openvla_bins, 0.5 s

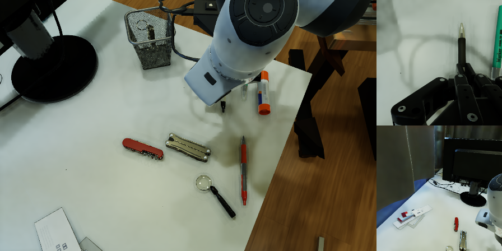R 81 -100 627, 1 5 100, 100 6 -1, 8. Camera 544, 0 -46 -89

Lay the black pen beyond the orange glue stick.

128 129 131 128 128 128 0
